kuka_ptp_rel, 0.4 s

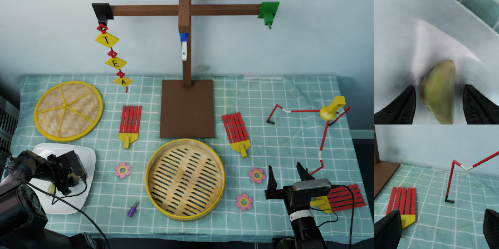R joints -1 24 2 -14 -8 6, 214 -276 172, 97 7 -25, 10 -99 11, 73. L joints 33 97 -41 -20 41 106, 228 391 26, 9 -14 -99, -85 -52 0, 42. Camera 0 -10 949, 41 1 -91, 0 -100 -1

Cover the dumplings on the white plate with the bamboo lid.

R: PTP_REL {A1 8.19, A2 31.29, A3 -11.29, A4 -2.52, A5 -21.54, A6 -17.60}
R: GRIP(71.6)
L: PTP_REL {A1 0.21, A2 -4.30, A3 -3.07, A4 2.40, A5 8.06, A6 -4.45}
L: GRIP(42.0)
